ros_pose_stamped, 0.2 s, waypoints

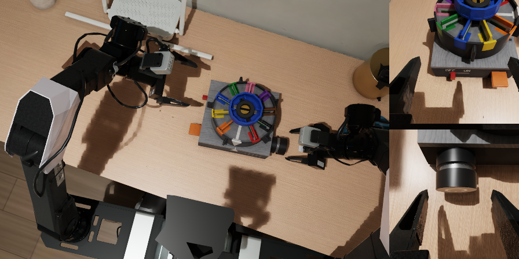R 306 -191 51, 1 71 -70, 100 1 2, 65. L 373 96 160, 5 -91 -41, -100 -4 -2, 94. Camera 99 21 929, 22 5 -98, 21 -98 0
right_pose: {position: {x: 0.3063, y: -0.1913, z: 0.0514}, orientation: {x: -0.646, y: -0.658, z: -0.278, w: 0.269}}
right_gripper: {position: 0.0652}
left_pose: {position: {x: 0.3730, y: 0.0957, z: 0.1603}, orientation: {x: 0.601, y: -0.586, z: 0.400, w: 0.370}}
left_gripper: {position: 0.0937}

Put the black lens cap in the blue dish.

right_pose: {position: {x: 0.3033, y: -0.1820, z: 0.0404}, orientation: {x: -0.646, y: -0.658, z: -0.276, w: 0.271}}
right_gripper: {position: 0.0658}
left_pose: {position: {x: 0.3731, y: 0.0957, z: 0.1603}, orientation: {x: 0.601, y: -0.586, z: 0.399, w: 0.370}}
left_gripper: {position: 0.0938}
